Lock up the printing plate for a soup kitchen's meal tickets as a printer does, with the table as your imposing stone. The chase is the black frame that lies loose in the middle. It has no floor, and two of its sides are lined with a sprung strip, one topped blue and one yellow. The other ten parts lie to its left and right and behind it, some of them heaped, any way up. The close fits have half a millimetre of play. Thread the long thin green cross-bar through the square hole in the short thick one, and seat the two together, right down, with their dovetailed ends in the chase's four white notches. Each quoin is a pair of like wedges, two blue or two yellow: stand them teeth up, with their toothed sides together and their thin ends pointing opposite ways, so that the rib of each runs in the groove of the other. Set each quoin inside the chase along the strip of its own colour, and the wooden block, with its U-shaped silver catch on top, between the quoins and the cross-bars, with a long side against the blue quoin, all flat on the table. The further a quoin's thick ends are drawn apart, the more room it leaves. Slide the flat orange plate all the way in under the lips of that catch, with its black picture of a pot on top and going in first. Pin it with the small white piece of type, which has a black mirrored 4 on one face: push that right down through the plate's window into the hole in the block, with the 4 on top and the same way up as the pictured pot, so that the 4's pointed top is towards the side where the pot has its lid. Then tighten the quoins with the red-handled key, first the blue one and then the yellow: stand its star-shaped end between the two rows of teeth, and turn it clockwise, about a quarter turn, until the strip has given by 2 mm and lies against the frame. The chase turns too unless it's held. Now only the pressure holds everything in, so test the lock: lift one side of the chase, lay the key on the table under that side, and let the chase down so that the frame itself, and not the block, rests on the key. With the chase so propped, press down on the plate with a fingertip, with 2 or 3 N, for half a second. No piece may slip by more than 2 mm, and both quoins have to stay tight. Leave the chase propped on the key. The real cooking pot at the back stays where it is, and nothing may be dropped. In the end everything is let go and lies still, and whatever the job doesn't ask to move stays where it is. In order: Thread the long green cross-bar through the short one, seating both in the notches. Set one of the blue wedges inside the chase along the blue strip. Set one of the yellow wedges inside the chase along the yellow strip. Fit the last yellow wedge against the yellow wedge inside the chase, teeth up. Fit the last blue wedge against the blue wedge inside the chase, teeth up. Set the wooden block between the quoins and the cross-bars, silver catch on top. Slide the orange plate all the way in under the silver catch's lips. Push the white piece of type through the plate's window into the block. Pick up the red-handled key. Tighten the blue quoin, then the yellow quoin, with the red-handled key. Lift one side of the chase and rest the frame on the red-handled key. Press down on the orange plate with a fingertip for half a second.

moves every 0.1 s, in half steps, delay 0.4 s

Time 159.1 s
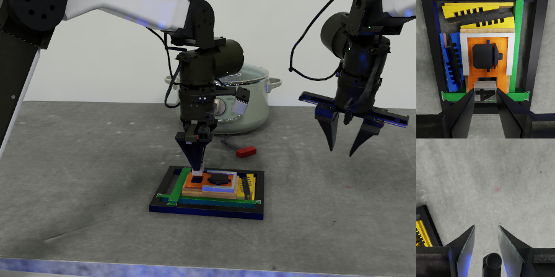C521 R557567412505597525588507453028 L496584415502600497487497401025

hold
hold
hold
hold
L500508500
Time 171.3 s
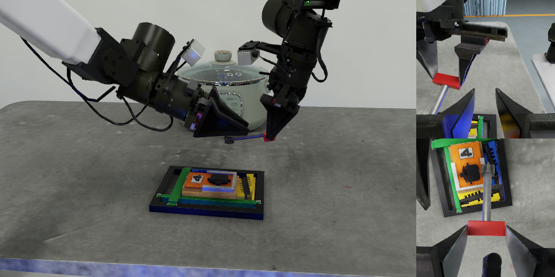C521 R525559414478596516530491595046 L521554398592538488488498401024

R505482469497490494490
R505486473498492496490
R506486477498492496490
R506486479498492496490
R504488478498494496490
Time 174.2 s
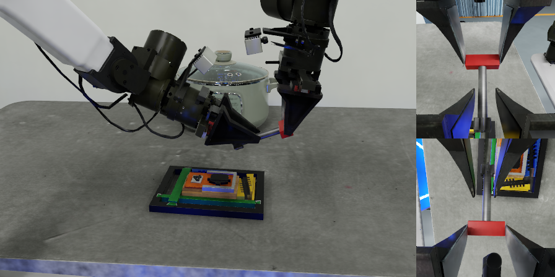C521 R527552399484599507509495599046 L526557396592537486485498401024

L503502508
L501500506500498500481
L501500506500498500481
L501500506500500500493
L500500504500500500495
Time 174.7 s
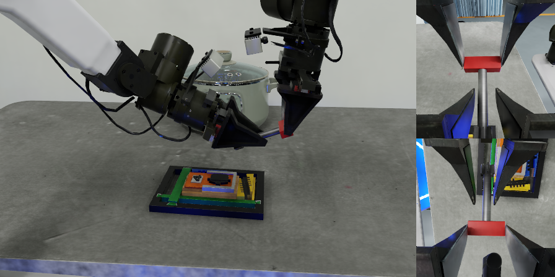C521 R527552399484599507509495599046 L528558396592537486485498401024

L500500502500500500495
L500500502500500500495
hold
hold
hold
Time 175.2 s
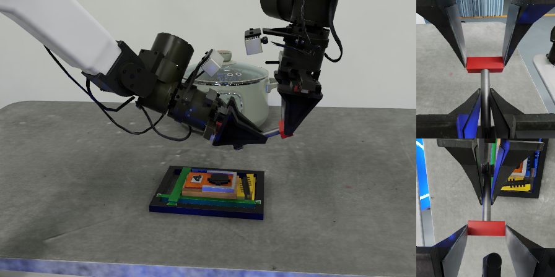C521 R527552398484599506509495599046 L528558396592537486486498401011

hold
hold
hold
R500500500500500500514
R500500500500500500511
R500500500500500500506
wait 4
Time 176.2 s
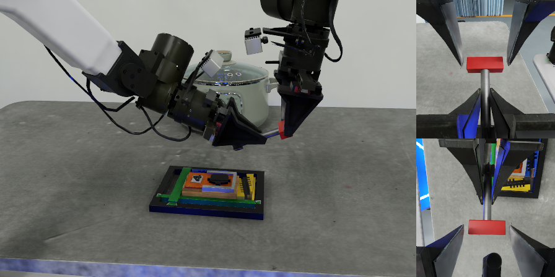C521 R527552399484598507509495599056 L528558397592537486486498401011

hold
R502494500
R504488500
R506478499
R506474497
R510458495 L486494501
R512444495 L472488503
R508464497499498512500 L463482516497498490490
R500494500498498524500 L468482521494498480490
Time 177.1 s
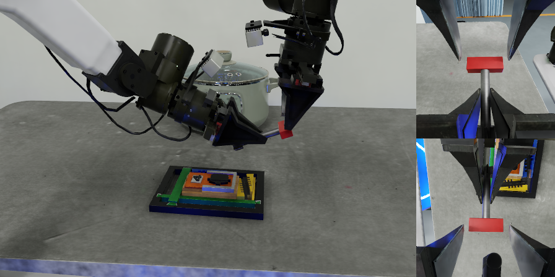C521 R527548399483598508509494599056 L528558397592537486486498401011

R496504502498498522500 L479488516494500484490
R491504507503498526500 L489486511497502486490
R489504507503498534500 L489492509495502488490
R487502509504498540500 L491498507495500492490
R485502512504498542500 L494500501
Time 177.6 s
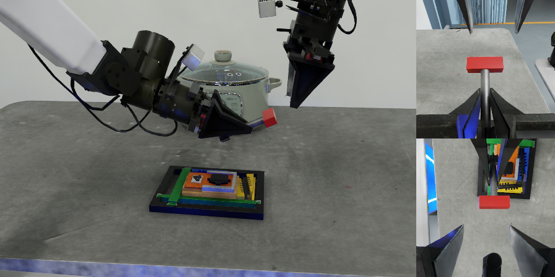C521 R529541399475596507510495599056 L523554401595530488488499401011

R485502510504496542500 L498504496
R487500511504496542500 L498506496
R487500509504498542500 L498506496
R487500509504498544500 L498506496
R485498510506498544500 L498504498
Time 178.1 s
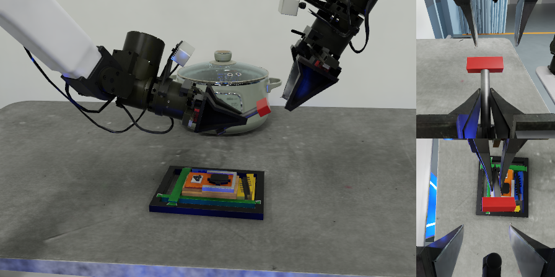C521 R527542400449586509511496599056 L521551403596524488488498401011

R487498511506498542500
R487496511506496542500
R489496509506498542500
R491498507503498534500
R493496507503498526500
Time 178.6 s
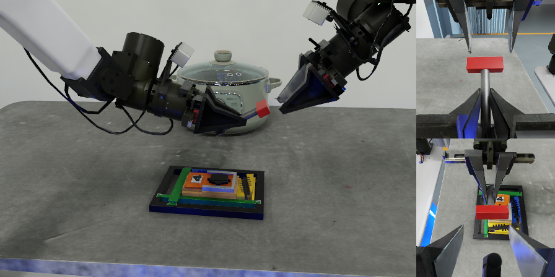C521 R525543402424564511512498599056 L521551403596524487488497401011

R496496504502498516500
R498498500501500506500
hold
hold
hold
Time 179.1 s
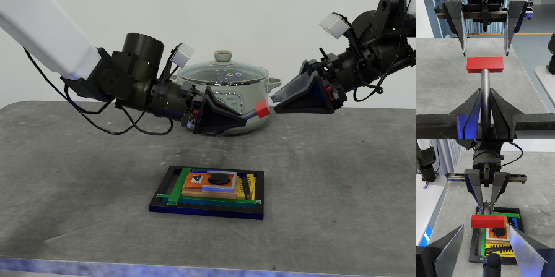C521 R524543404410542511511498599056 L521552403596524487488497401011

hold
hold
hold
hold
R494502501
R486506501
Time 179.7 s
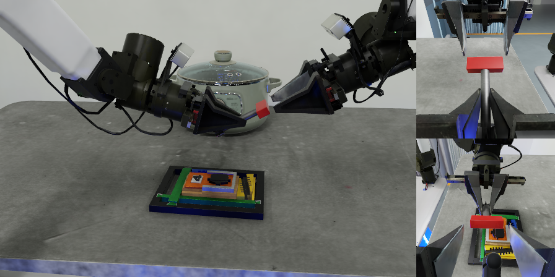C521 R524543404410541512512498599056 L521552403596524487488497401011

R482508502
R480510504
R482510504
R482512504
R484510506502500500500
R484510506
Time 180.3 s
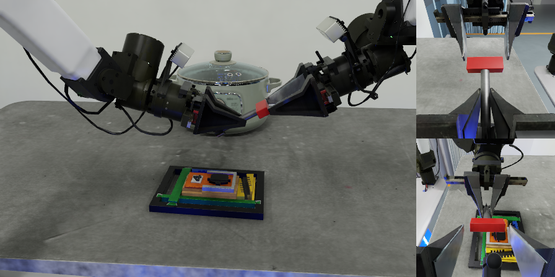C521 R521544404409540511512498599056 L521552403596524487488497401011

R488510505
R488510503
R488510505
R488510505
R492508505
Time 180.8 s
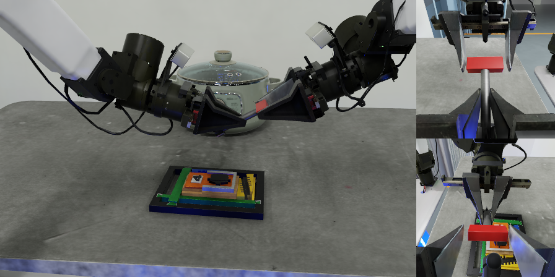C521 R517545404409539511511498599056 L521552403596524487488497401011

R498506504
R500504504500502496480
R500504504500502496480
R500504502500502498489
R500504502500500498491
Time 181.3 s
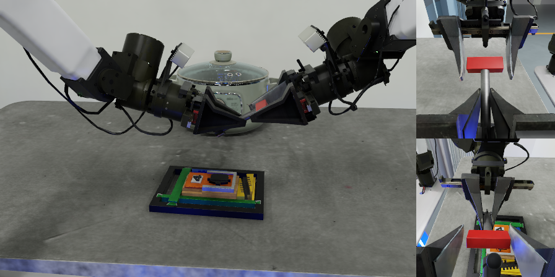C521 R515546405409539511511498599056 L521552403596524487488497401011

R500504502500500498491
R500504502500500498491
hold
hold
hold
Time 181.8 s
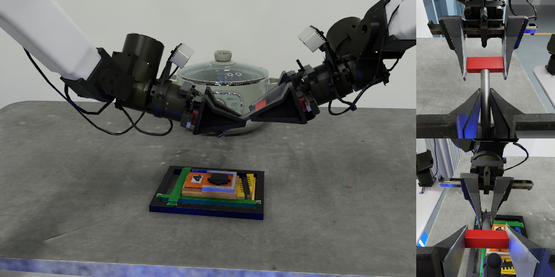C521 R515547405409539511511498599046 L521552402596524487487497401011

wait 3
L500498502500500500514
L500498502500500500511
L500498500500500498508
R498488496
R498488496501498506490 L500504498
R498490496 L500504498
R498492498 L500504498
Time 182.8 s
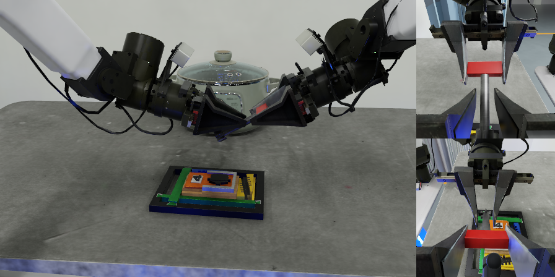C521 R515549405410542512512498599046 L521551403596524488488498401021

R498496500
L494500499
L488498499
L478494500
L472490501
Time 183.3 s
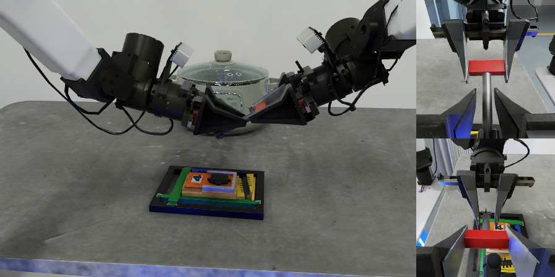C521 R515547405409541511511498599046 L521551403596523488488497401021

R514494499 L456486500
R528488497 L440484502
R522490498 L458486498488494501500
R508494497 L483490494472488505500
L495494494464482506500
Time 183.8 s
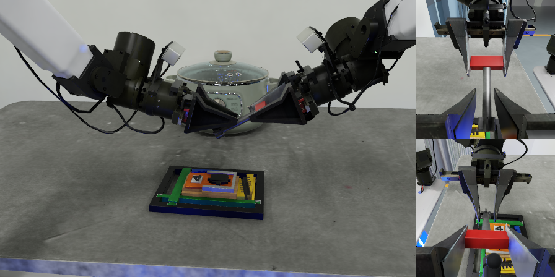C521 R515547405409540511511499599046 L516551403596523488488496401021

L496496498460478504500
L496498500460476504500
L496496502462476504500
L496498502462478504500
L496500500462478504500
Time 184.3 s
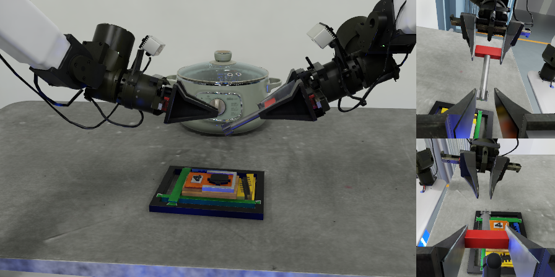C521 R518546405409540511512499599046 L510548404597524492497479402021

L496504500460478504500
L496504500460476504500
L496506500460476504500
L496506500462476504500
L496510500462478504500
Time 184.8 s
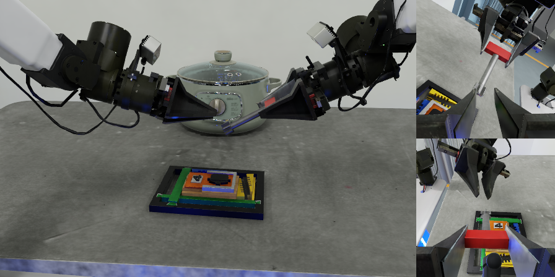C521 R518545405409540511512499599046 L509549404597526500514450415021

L494510501462478506500
L494510501462478506500
L496510500462476504500
L496512500462476504500
L494512501462476504500
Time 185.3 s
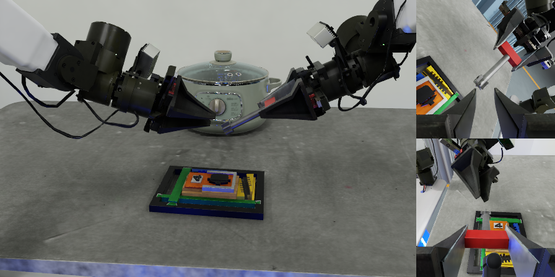C521 R518545405409540511512499599046 L507552405595531508529427438021

L494512501462476504500
L494514501462478504500
L494514501462478506500
L496514500462476506500
L496512502464476504500
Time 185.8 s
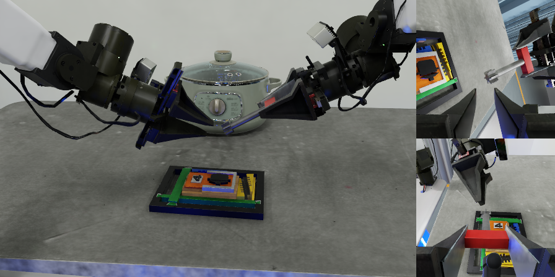C521 R518545405409540511512499599046 L506556405592538513540413470021

L496512502464476504500
R489498527498500484490 L496514502464478504500
R475494553495498468490 L496514502464478506500
R482502542495500472490 L496508502476484504500
R485518534493500469490 L496508502476484504500
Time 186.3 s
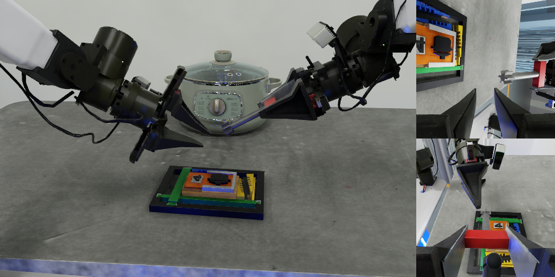C521 R518545405409540511512499599046 L504562404587546515546411506021

R480522544492500461490 L496512502470482503500
R473528549495498452490 L496516502466478503500
R476536543495496452490 L496516500464478506500
R481542534497496452490 L494516503464476506500
R485544528497494452490 L494518501462476506500
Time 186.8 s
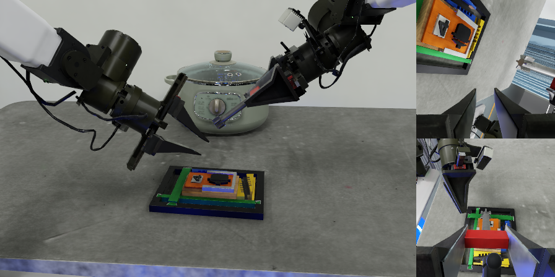C521 R512544415418556508509500600046 L503566404584553514546418535021

R486542523499492452490 L494522501462476506500
R490544517501492452490 L494522503462476506500
R493548511503490451490 L494522503462478504500
R495548509503490451490 L494522501462478504500
R499552506505488451490 L496524498462478504500
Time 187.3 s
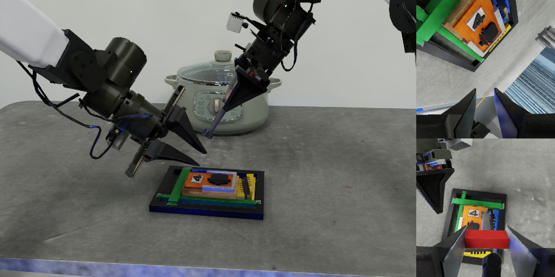C521 R504551425442581503503499600046 L501572402579560511540435565021

R504554502505488453490 L496526498462478504500
R508538499503494468490 L496516500476486502500
R510528501504496476490 L496516500476486502500
R510524503504496478490 L498522500472484503500
R510522503504496481490 L498518500476486504500
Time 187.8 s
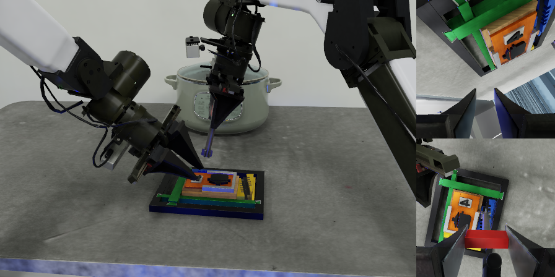C521 R499561427472596502492496600046 L499579401576565505528460587021

R510516499501498488490 L498514500480488504500
R510508503501500492490 L498514500482488502500
R512504503501500494490 L496518498482490502500
R510506503501500494490 L496516500484490502500
R510506503501502494490 L498512500488494503500
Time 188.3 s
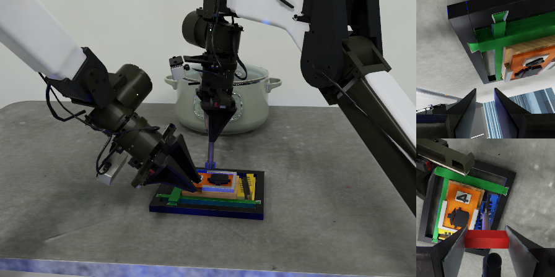C521 R498566427486599503486495599046 L498584399574567500519479596021

R508504503 L498512500488494503500
R504502502 L498512498486492501500
L496510498488492501500
L498506500494496501500
hold
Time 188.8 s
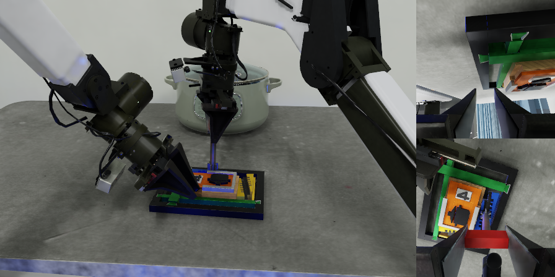C521 R499567427488599503486495599046 L498588399573568497513492599021

hold
hold
hold
R500504500 L498510500
R500506500500498500490 L498516500
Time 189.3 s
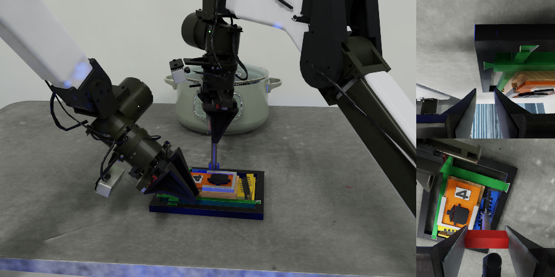C521 R499567427489599504486495599046 L498589398573568495509498600021

R500506500 L498520500
L498516502
R498498502 L500514502
L500514500
L500516498
L500512498
L500506500
